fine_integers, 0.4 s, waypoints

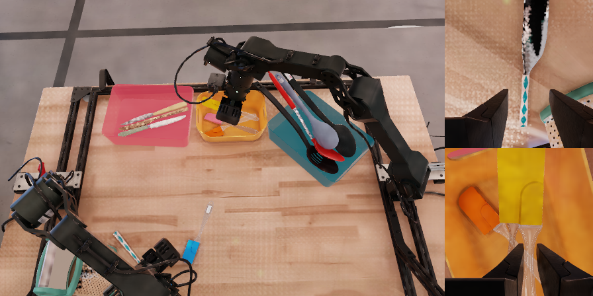R 250 -10 81, 5 22 -97, 96 -28 -1, 8. L -183 221 40, 33 30 -90, -67 74 0, 32. Camera -291 3 902, 45 1 -90, -2 -100 -2
25002,-1010,8057,-23922,-17829,-2645,815,-18256,22057,4019,-9789,25198,2238,3212

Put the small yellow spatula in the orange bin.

24983,-1077,4783,-23920,-18006,-2512,2540,-17243,23069,1190,-9799,25082,2363,3181
